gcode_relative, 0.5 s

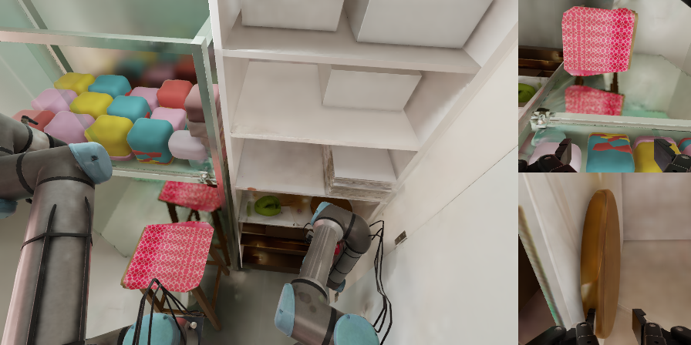R 579 -435 -296, 80 -57 -21, 18 -12 98, 42. L 379 471 402, 44 -1 -90, 2 100 0, 87. Camera -52 6 917, 64 -1 -77, 1 -100 2

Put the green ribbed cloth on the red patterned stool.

T1 G91 G1 X-24.1 Y6.9 Z36.1 A0.2 B0.2 C0.2 S41.9
